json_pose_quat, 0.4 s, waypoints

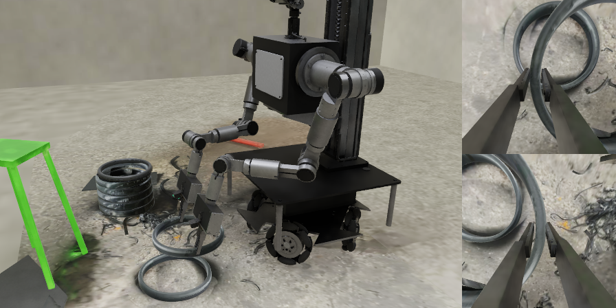R 474 -131 142, 28 1 -96, 1 -100 0, 17. L 481 115 144, 29 0 -96, 1 -100 0, 17. Base. Camera 837 1373 967, -34 -88 -34, -93 36 0
{"right": {"position": [0.474, -0.131, 0.142], "rotation": [0.003, -0.990, -0.006, -0.140], "gripper": 0.017}, "left": {"position": [0.481, 0.115, 0.144], "rotation": [0.002, -0.989, -0.005, -0.145], "gripper": 0.017}, "base": [0.000, 0.000, 0.000]}

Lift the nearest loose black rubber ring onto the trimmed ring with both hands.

{"right": {"rotation": [0.003, -0.990, -0.007, -0.140], "gripper": 0.000}, "left": {"position": [0.480, 0.115, 0.144], "gripper": 0.000}, "base": [0.012, 0.015, 0.012]}
